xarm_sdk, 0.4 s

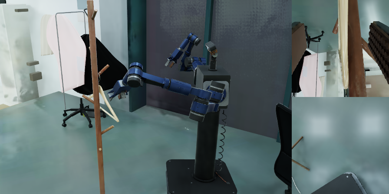R 248 -502 1165, 57 1 -82, -51 -78 -36, 75. L 604 479 1224, 40 -60 -69, 83 55 1, 49. Base. Camera 407 1993 1783, 1 -94 -34, -100 -2 0
right.set_servo_cartesian([247.6, -502.2, 1165.0, -156.5, -26.3, -43.8])
right.set_gripper_position(845)
left.set_servo_cartesian([604.5, 479.1, 1224.2, 179.2, 46.3, 122.9])
left.set_gripper_position(550)
base.move(0.0, 0.0, 0.0)

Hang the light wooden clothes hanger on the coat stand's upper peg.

right.set_servo_cartesian([247.6, -502.1, 1165.0, -156.5, -26.2, -43.8])
left.set_servo_cartesian([602.2, 483.7, 1230.0, 179.1, 46.4, 122.8])
left.set_gripper_position(564)
